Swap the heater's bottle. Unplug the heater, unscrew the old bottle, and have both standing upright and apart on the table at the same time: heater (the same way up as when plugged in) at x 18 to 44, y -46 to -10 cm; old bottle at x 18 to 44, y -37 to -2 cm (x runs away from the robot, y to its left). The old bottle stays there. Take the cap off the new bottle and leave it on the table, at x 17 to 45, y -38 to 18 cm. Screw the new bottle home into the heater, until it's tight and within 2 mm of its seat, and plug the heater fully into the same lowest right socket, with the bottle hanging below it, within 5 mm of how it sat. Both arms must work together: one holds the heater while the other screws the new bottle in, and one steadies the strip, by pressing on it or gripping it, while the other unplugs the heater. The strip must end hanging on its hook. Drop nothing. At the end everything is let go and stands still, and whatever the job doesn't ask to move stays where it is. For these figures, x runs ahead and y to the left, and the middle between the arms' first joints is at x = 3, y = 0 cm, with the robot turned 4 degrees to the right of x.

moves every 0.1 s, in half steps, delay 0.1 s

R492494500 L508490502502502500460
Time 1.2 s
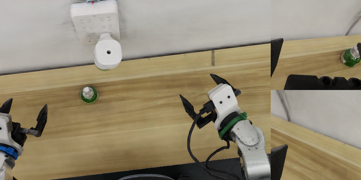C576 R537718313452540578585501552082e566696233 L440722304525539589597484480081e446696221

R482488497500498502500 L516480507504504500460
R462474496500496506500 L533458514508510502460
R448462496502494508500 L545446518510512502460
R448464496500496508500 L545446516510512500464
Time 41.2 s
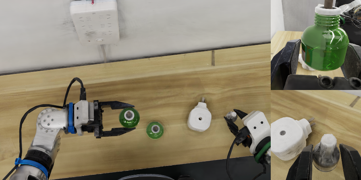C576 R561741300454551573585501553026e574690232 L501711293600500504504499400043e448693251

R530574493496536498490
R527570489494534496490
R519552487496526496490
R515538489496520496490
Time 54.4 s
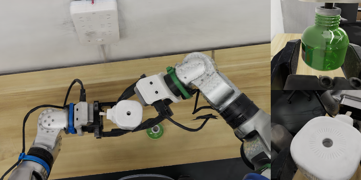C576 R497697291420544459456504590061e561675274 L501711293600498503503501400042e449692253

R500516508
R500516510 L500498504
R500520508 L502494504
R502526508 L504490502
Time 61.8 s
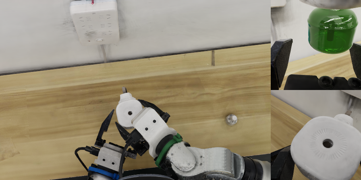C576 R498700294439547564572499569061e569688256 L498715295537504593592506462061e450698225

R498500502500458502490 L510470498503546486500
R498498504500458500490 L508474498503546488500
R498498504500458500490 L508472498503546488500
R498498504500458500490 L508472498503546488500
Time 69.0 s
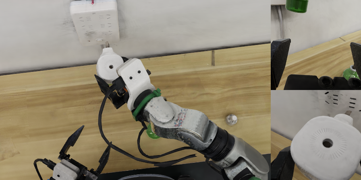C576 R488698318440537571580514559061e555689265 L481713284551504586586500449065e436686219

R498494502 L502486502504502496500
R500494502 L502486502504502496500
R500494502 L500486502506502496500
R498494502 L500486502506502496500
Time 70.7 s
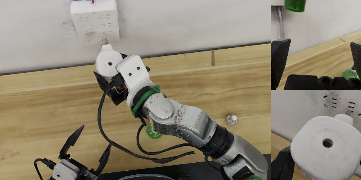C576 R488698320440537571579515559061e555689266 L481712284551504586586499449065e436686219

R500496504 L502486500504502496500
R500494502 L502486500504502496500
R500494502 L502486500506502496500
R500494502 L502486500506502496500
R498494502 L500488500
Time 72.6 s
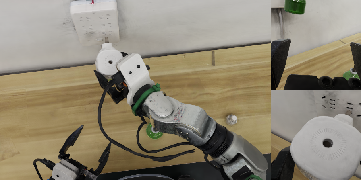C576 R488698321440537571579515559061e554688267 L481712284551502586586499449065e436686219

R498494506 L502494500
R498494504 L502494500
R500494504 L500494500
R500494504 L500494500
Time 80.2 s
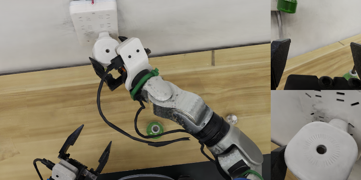C576 R486696328439535571579517559075e552686270 L481711284552500586586499448065e436686219

R502508498
R510502490
R517498483
R528492467
R532490459
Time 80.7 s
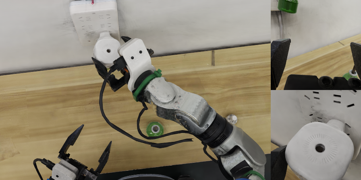C576 R489695327440534572579516559075e554686269 L481711284552500586586499448065e436686219

R524492465
R519492469
R517496473
R521498473
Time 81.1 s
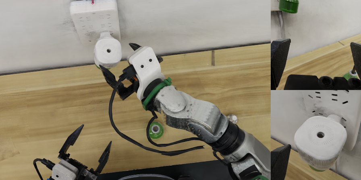C576 R493692323440534572579516559075e558686267 L481711284552500586586499448065e436686219

R515500477
R513504481
R513506483
R513506483
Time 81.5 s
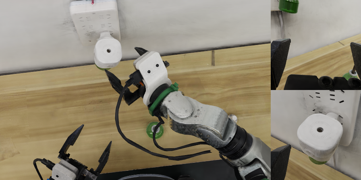C576 R495690320439534572579516559075e561686265 L481711284552500586586499448065e436686219

R513504483
R513506483
R511510486
R506512490
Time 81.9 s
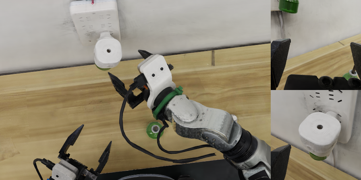C576 R497689318439533572579516559075e563686264 L481711284552500586586499448065e436686219

R502512492
R502514494
R502514494
R502514494
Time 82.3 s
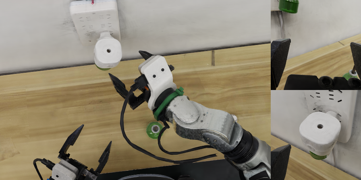C576 R497689318439533572579516559075e563686264 L481711284552500586586499448065e436686219

R502514494
R504514494
R502510494
R502506496
R500506498
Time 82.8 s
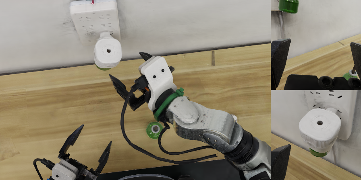C576 R498690317439535571579516559075e563686264 L481711284552500586586499448065e436686219

R500504498
R502504498
R502504498
R500504498
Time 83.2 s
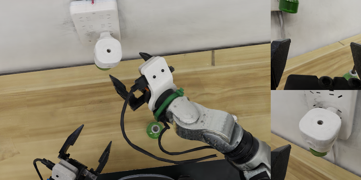C576 R498690317439535571579516559075e563686264 L481711284552500586586499448065e436686219

R500504498
R502504498
R502504498
R500504498
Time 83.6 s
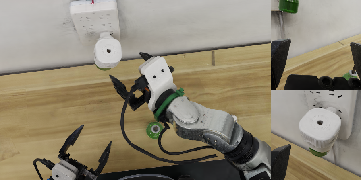C576 R498690317439535571579516559075e563686264 L481711284552500586586499448065e436686219

R500504498
R500504498
R500504498
R500504498
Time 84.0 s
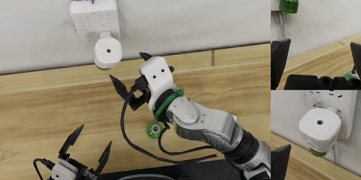C576 R498690317439535571579516559075e563686264 L481711284552500586586499448065e436686219

R500504498
done
